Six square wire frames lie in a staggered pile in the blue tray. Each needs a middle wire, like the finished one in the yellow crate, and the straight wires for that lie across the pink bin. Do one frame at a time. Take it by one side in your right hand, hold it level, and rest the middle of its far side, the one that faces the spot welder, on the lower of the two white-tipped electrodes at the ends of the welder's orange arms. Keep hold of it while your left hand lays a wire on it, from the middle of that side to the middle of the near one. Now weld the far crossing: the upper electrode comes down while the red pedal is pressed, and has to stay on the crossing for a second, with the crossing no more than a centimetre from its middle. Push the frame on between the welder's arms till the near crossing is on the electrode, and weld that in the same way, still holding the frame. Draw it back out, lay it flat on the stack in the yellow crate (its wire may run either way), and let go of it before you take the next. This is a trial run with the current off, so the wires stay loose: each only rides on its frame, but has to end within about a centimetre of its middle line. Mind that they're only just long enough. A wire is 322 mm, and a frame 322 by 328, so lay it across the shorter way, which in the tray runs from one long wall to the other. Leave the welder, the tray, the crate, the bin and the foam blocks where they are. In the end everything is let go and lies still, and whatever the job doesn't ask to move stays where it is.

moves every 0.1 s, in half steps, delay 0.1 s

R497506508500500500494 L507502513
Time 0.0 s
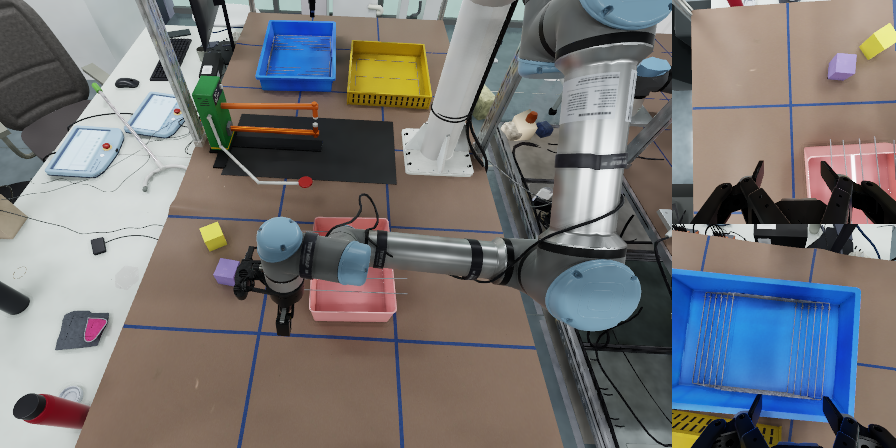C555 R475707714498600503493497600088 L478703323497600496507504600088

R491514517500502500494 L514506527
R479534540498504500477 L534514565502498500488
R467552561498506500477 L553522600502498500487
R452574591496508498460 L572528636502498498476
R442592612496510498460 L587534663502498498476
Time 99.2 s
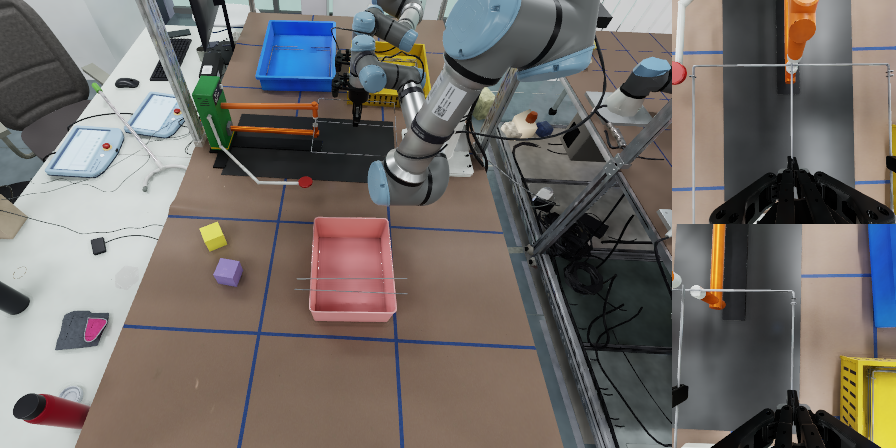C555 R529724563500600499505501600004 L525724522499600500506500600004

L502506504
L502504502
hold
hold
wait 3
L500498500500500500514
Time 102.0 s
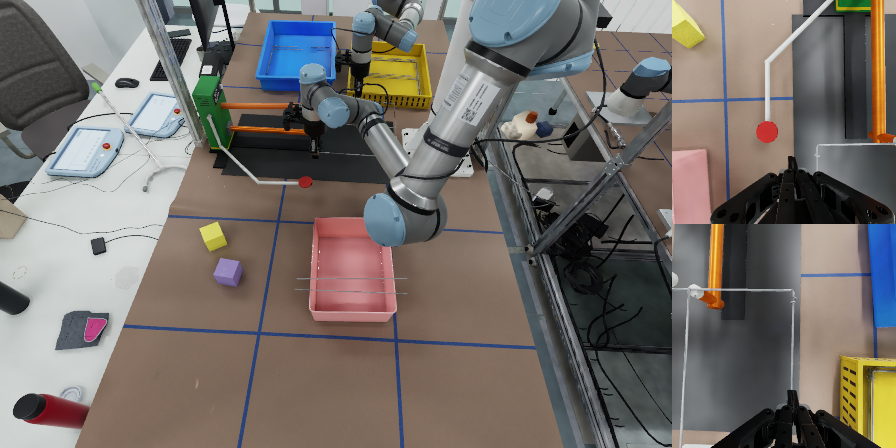C555 R529724563500600499506501600004 L486721470500600500506500600001

L456632432
L474612458
L486592475
L495562486
L497540492
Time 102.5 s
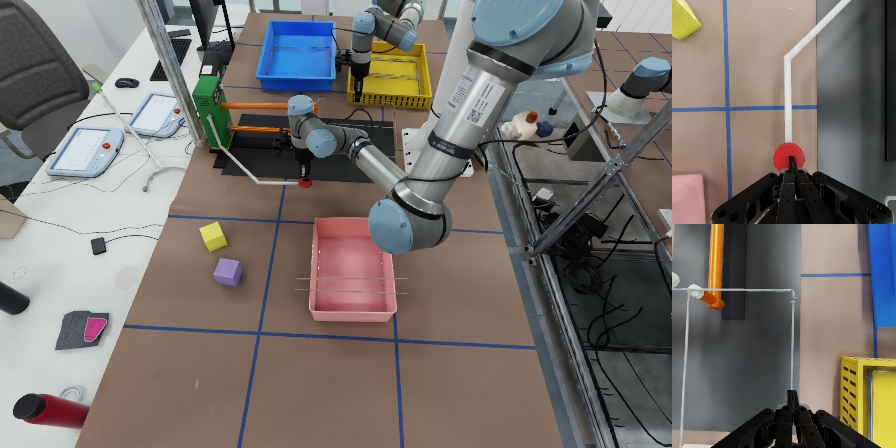C555 R529724563500600499506501600004 L479738461500600500506500600000

L501524494
L501514494
L502508496
L502506496
L502504496
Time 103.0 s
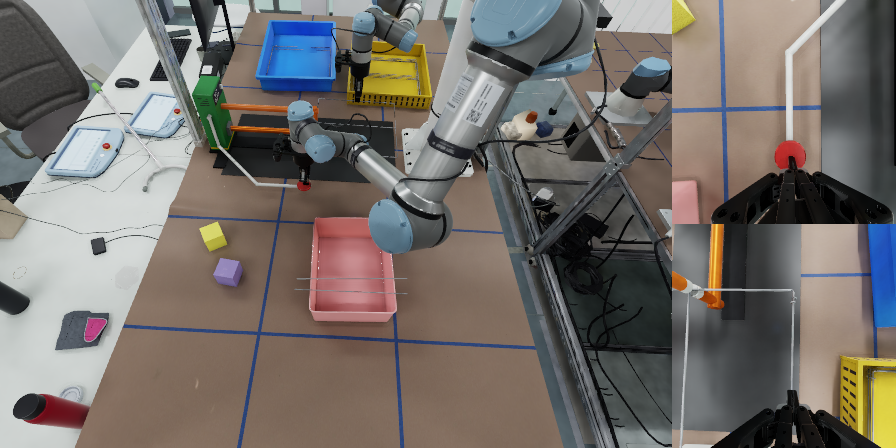C555 R529724563500600499506501600004 L479741461500600500506500600000

L502504496
L502504496
L502504496
L502502496
L502502496
L502502496
L502502496
L502502496
L502502496
L502502496
L502502496
L502502496
L502502496
L502502496
L502502496
L502502496
L502502496
L502502496
L502502496
L502502496
L502490496
L502478496
R496488500 L502464496
R492478501500500498496 L500454498
R456478502 L498458500
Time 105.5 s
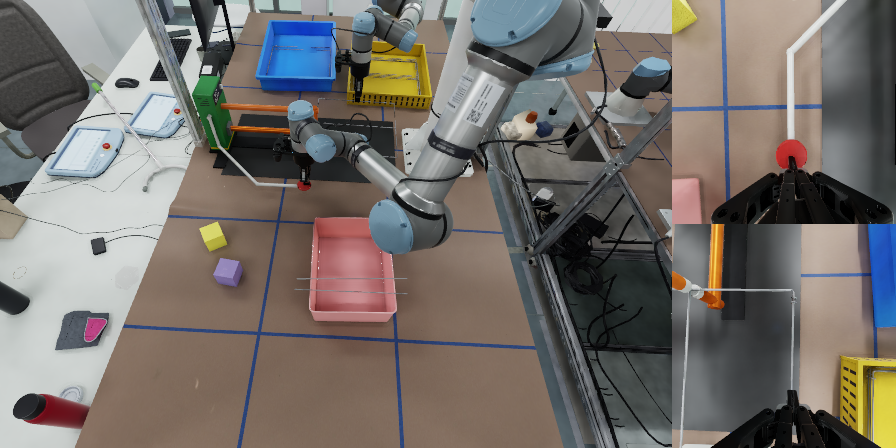C555 R529724563500600499506501600004 L479740460501600499506501600000

R420480505 L498468500
R370486508 L498480500
R332492511 L498488500
R304496513 L498492500
R286496513 L498494500
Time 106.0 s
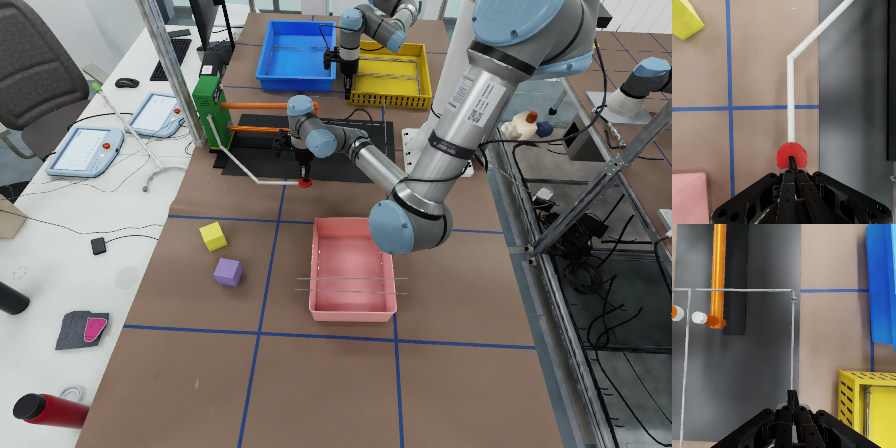C555 R515722564501600499505501600004 L479736460501600499506501600000

R278496514 L498496502
R275496516
R273496516
R271496516
R281496516
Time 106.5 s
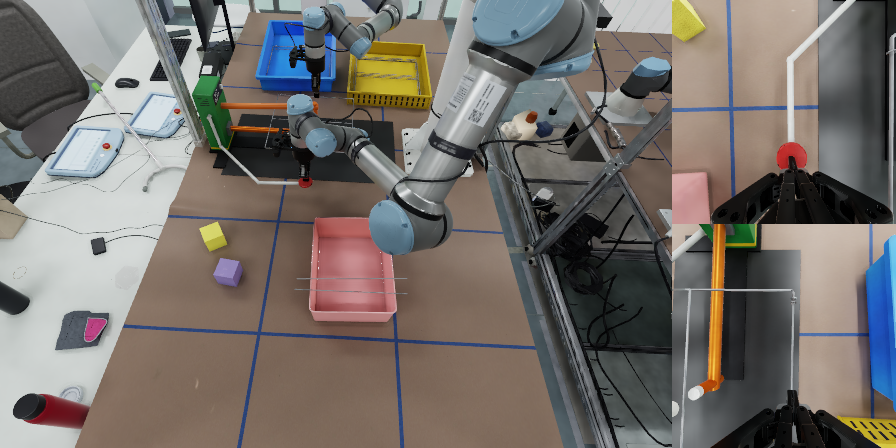C555 R483722566501600499506501600004 L479736460500600500506500600000

R292494515
R330494513
R368494510
R412496508
R448496505
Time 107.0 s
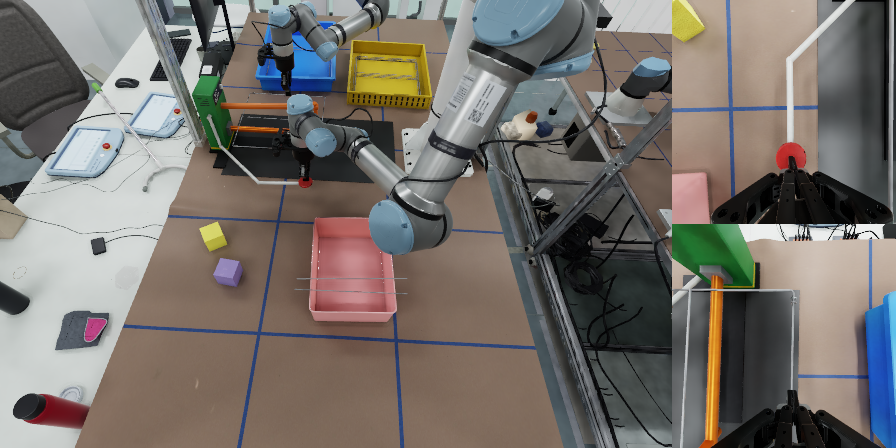C555 R453722568501600499506501600004 L479736460500600500506500600000

R470502503
R484508501
R492512501
R494516501
R496514500 L500512500
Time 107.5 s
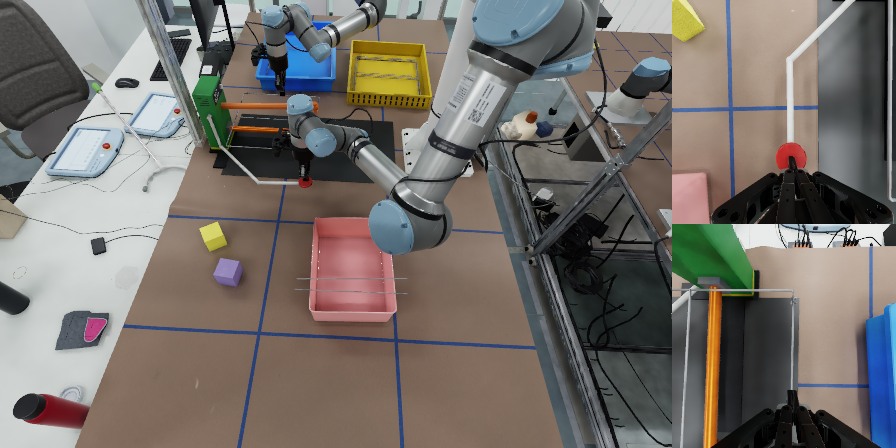C555 R450723568501600499505501600004 L479736460500600500506500600000

R498510500 L500526498
R500506498 L500536498
R500504498 L500544498
L500536498
L500526500
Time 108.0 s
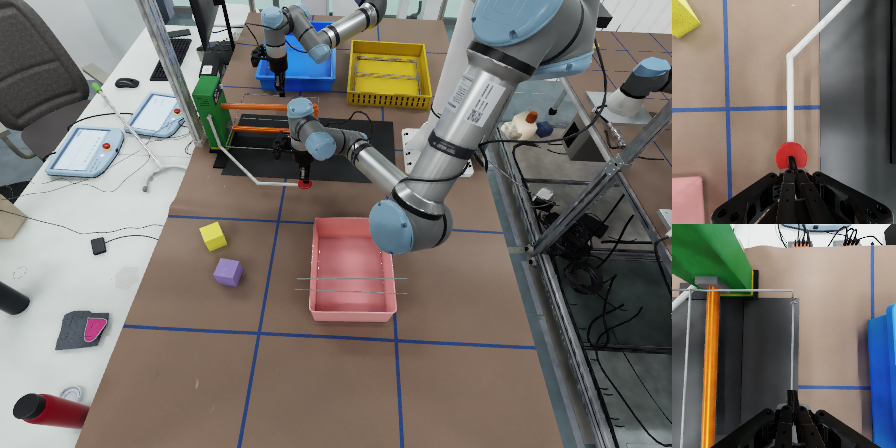C555 R449724568501600499506501600004 L479740460500600500506500600000

L500514500
L500508500
L502504500
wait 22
L502488498
L502474498
R508490499 L507440485
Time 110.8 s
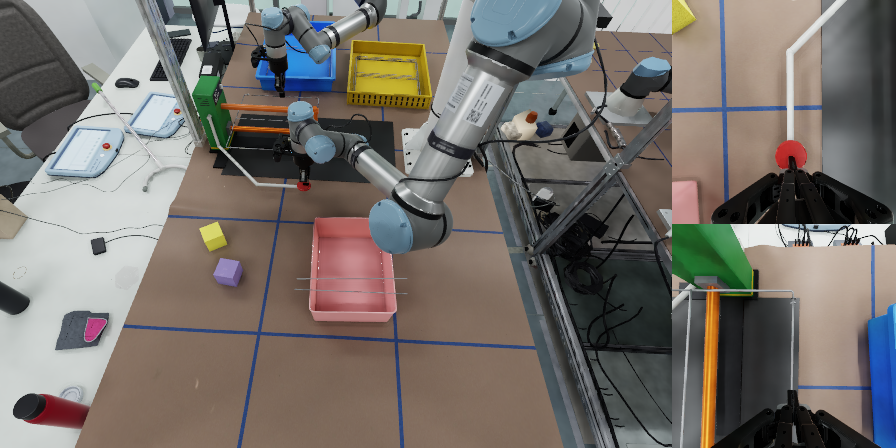C555 R449724568501600499506501600004 L479741460500600500506500600000

R514482501 L512408473
R554482499 L522380436
R594488500 L534362407
R642496497 L550378367
R678500496 L562402338500498502500
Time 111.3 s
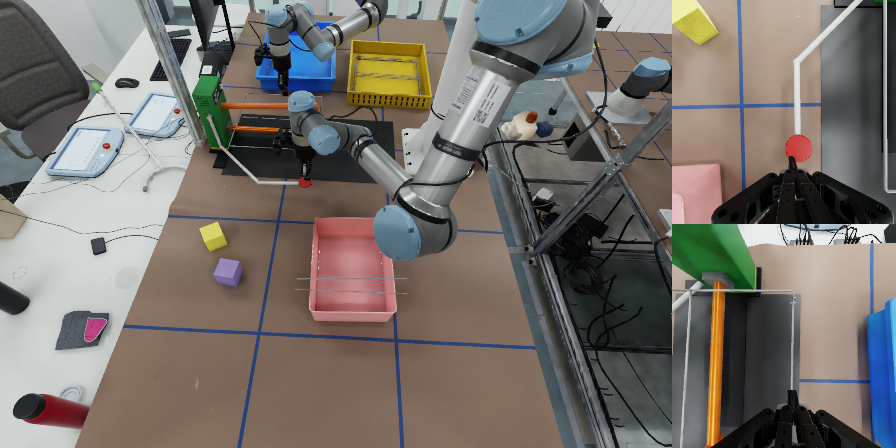C555 R457721567501600499505501600004 L482726452500600500506500600000

R704502494 L572434315500496502514
R718502495 L577460302500496500505
R726502494 L578478296500494500507
R728502494 L580486292502494500507
R730502493 L582492292
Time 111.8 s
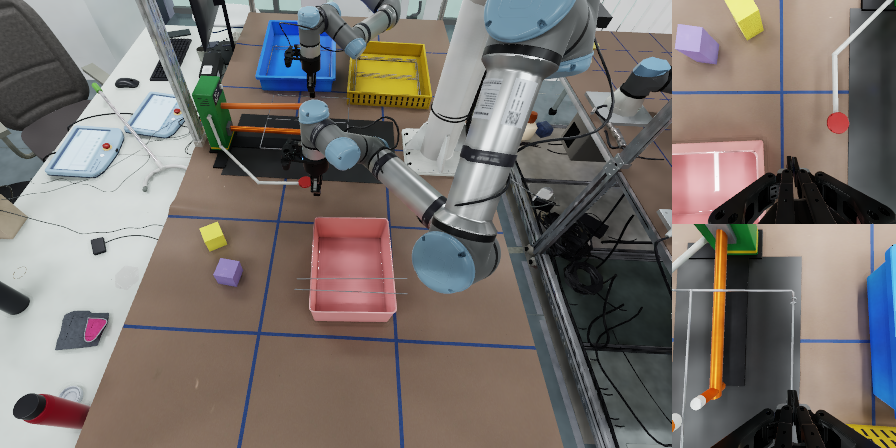C555 R485722565501600499505501600004 L492719427500600499504501600008

R728502494 L582494290502494500500
R728500494 L584494290500496500506
R726500492498502500496 L584494290500494500505
R698500518 L584494290500494500507
R671500545 L584494290500494500507
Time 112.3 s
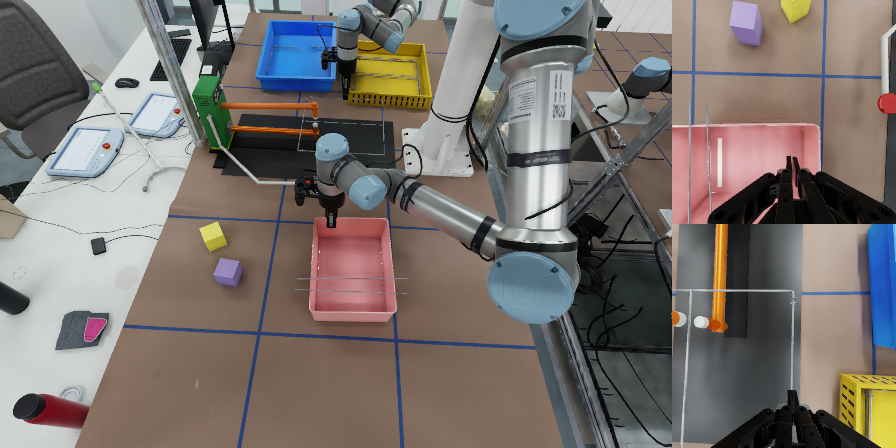C555 R523722563501600498506502600004 L505718392500600500501500600009

R628500601 L581496300500494500507
R591500646 L575496311500496500505
R565500683 L563498346
R549500706500502502496 L549498379
R542498719502504502496 L533498421
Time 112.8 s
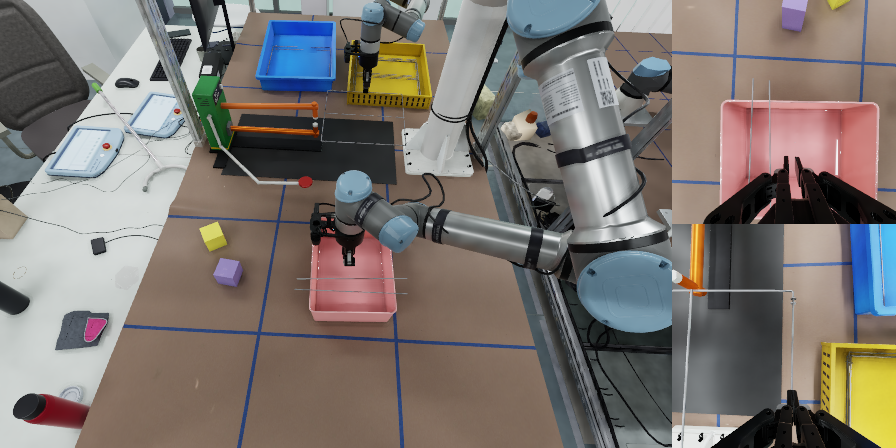C555 R539722579501600498506502600004 L515718366500600500498500600015

R540496725 L520498452
R544496727 L512498473
R548496727500504500496 L507498485
R556496726 L503500494
R560496724
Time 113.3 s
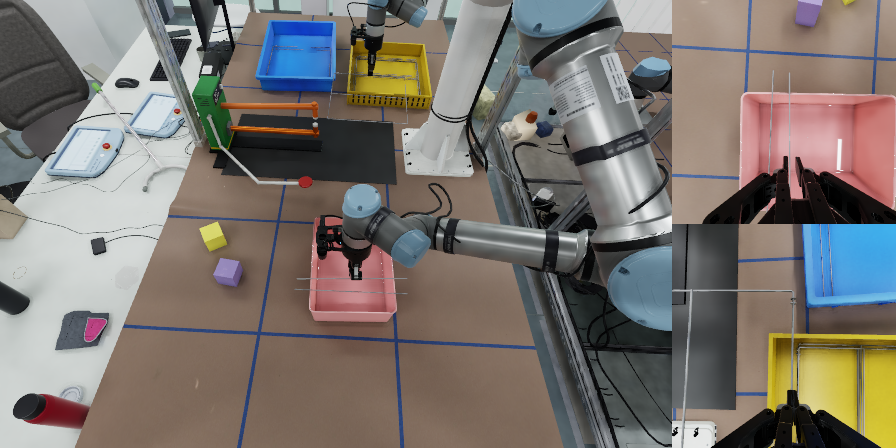C555 R545722612500600498508502600004 L518718358500600500498500600016

R566498723
R572502722 L498500504
R576512722 L498500504
R578518722502498500496 L498500504
R580526722 L498500504
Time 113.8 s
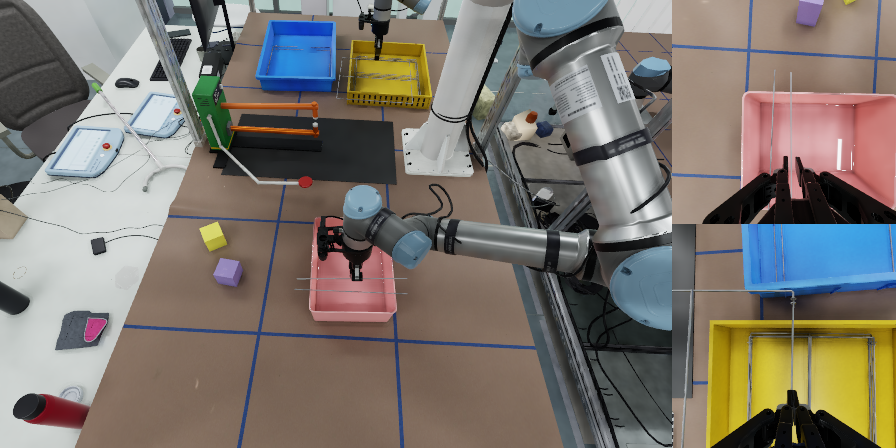C555 R556723648500600497508503600004 L519718358500600500498500600016

R580530722 L498500504
R580532720
R582532720
R569552689500498498496
R558572659
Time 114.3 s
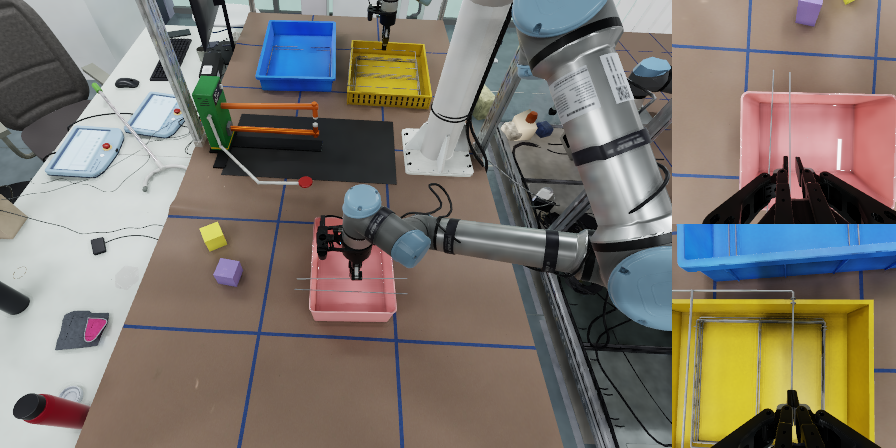C555 R567728677501600498507502600004 L518718358500600500498500600016

R540576611
R527576572
R514556541
R506538520
R503522510
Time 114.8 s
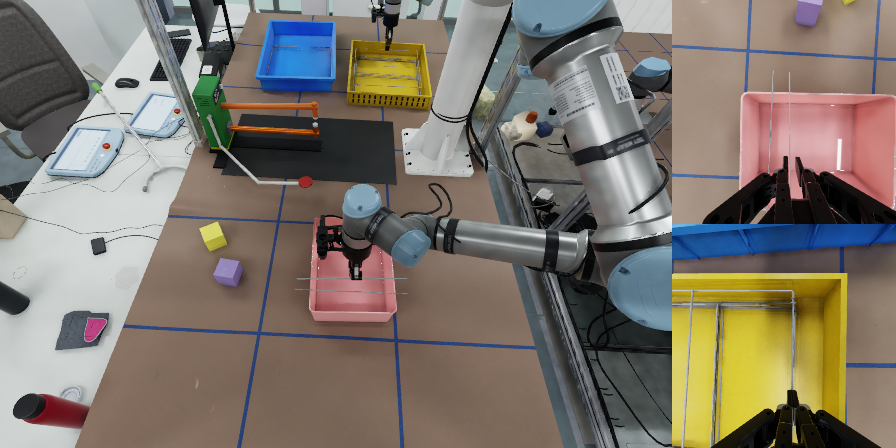C555 R573738693502600497507503600004 L518718358500600500498500600016

R501510506
R500506504
R500502504
hold
hold
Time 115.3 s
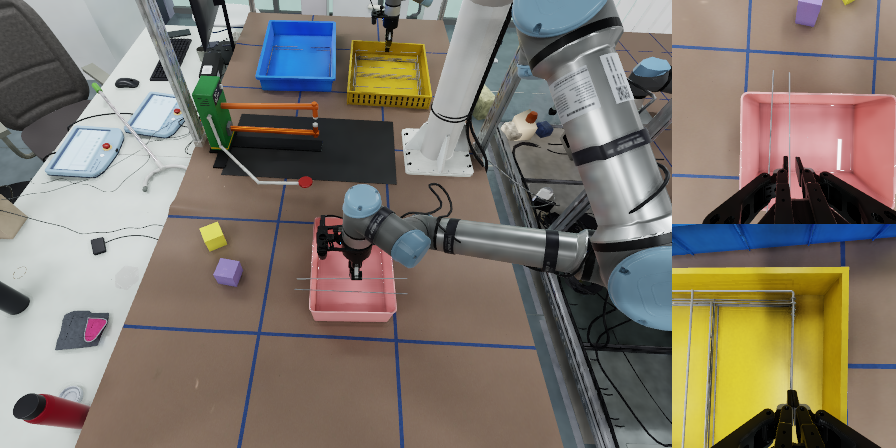C555 R573740693501600497507502600004 L518718358500600500498500600016

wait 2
R500514502
R500528502
R500540500
R498550498
R500540498
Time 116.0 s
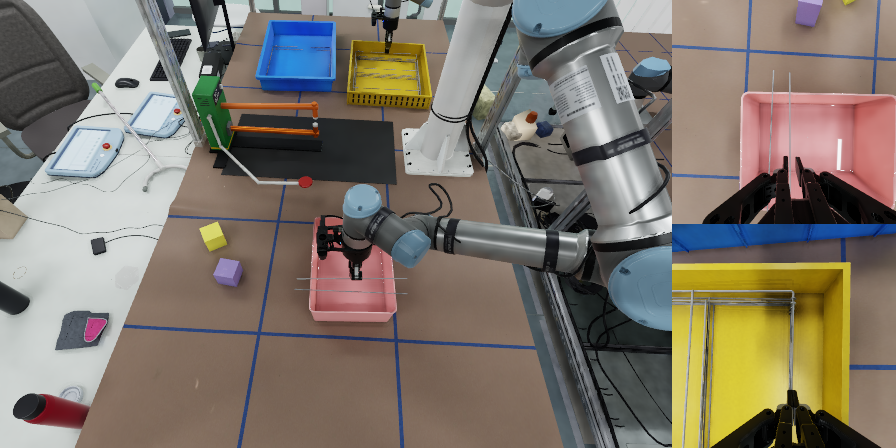C555 R573743694501600498507502600004 L518718358500600500498500600016

R500528498
R500516498498500502514
R500508498498500502510
R500504498500500502510
R500500498500500500510
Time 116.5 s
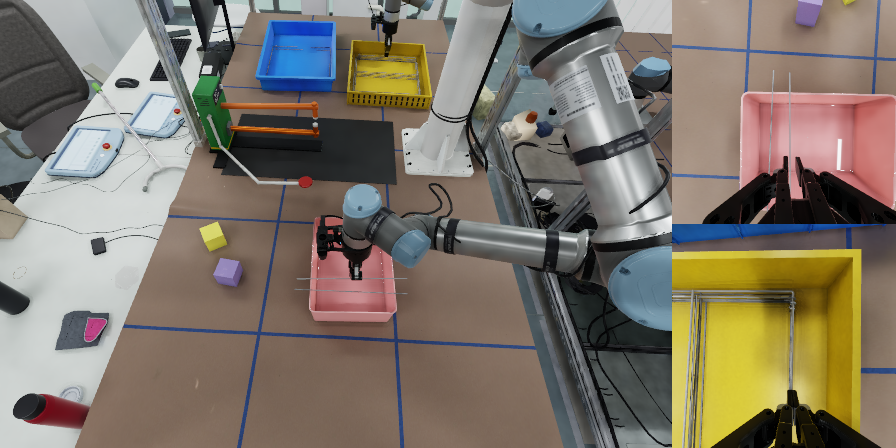C555 R573747694501600497507503600008 L518718358500600500498500600016

R500484498
R500470498
R490430501
R483396508
R441394519
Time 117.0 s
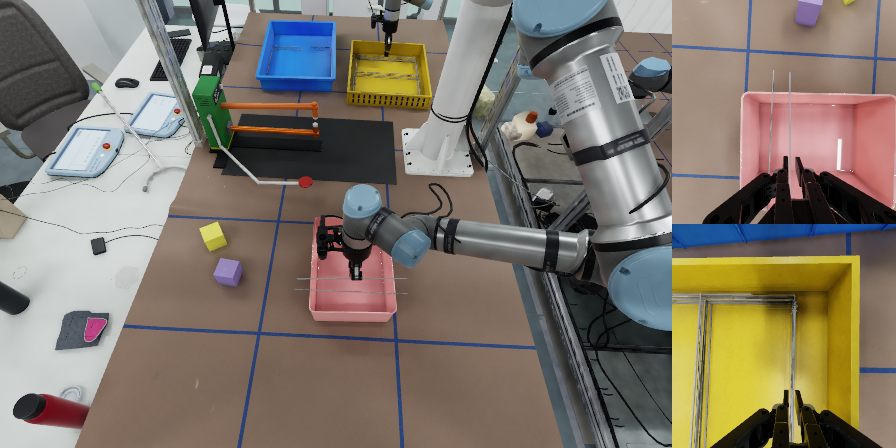C555 R572742693501600497507503600014 L518718358500600500498500600016

R402400529
R359428539500498500500
R325452544
R303470548
R290480553500498500500
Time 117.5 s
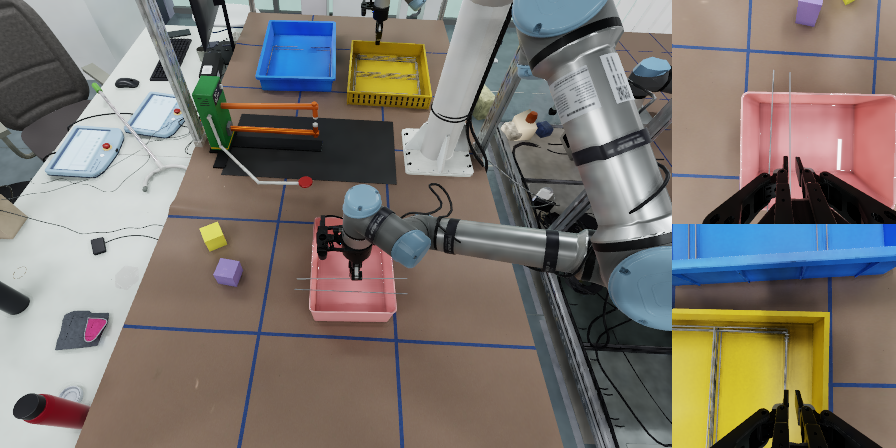C555 R554732698501600499506501600014 L518718358500600500498500600016

R284486555
R282488558500498500500
R282488558500496500500
R282490558
R282490558
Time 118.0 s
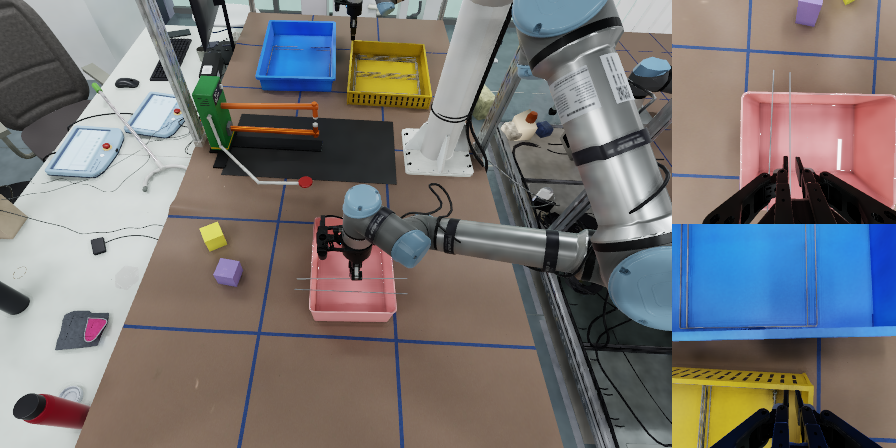C555 R521731707501600499504501600014 L518718358500600500498500600016

R282492558500496502500
R284492557
R284492557
R286500555502498500500
R286508555
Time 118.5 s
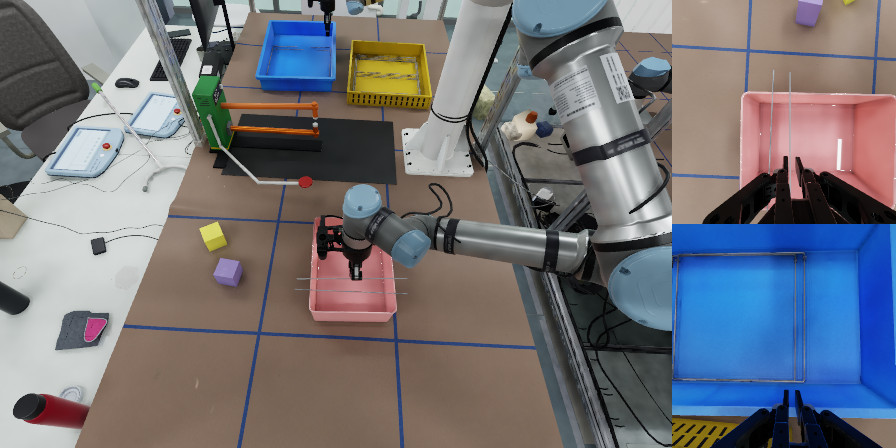C555 R488731715500600500502500600014 L518718358500600500498500600016

R310538549
R333566543500498500500
R378572533
R416570524
R451550514
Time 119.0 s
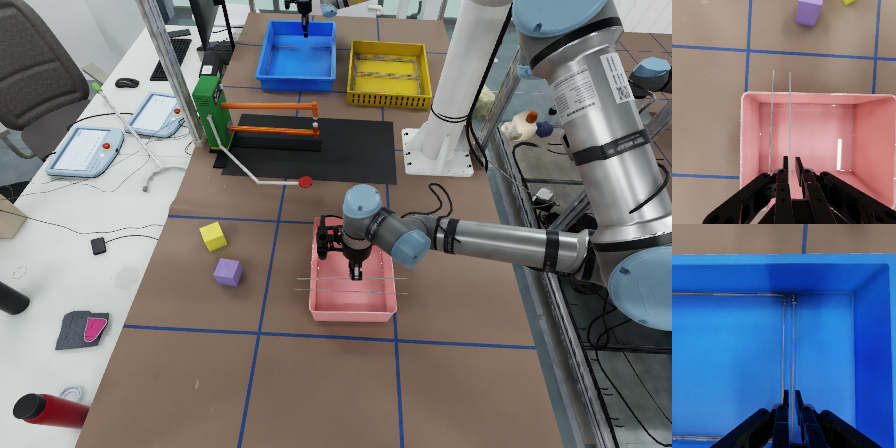C555 R463739721500600500501500600014 L518718358500600500498500600016

R475532508
R488516505
R494508503
hold
hold
